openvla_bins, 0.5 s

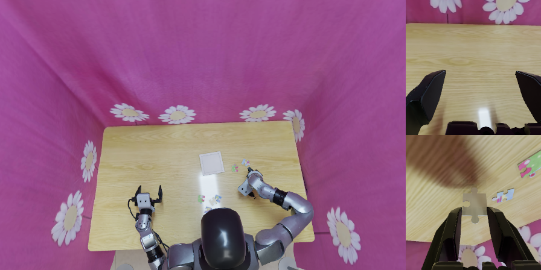R 238 185 1110, 15 0 99, -73 -67 12, 28. L -231 233 1046, 1 -75 66, 100 -1 -3, 82. Camera 1151, -1 -39 -92

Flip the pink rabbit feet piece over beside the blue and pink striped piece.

140 117 139 155 155 100 51 128 128 128 128 128 128 255
